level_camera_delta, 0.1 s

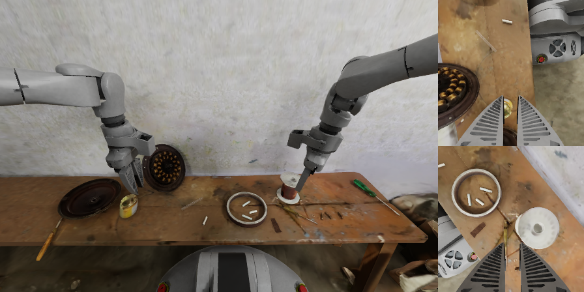R 293 466 493, -10 99 8, 59 -1 80, 29. L -289 426 452, 0 100 0, -12 0 -99, 27. Base. Camera 595, -1 51 86, 100 2 0

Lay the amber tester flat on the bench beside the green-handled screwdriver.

R499501493501501502501 L500500500500500500501 B500500500
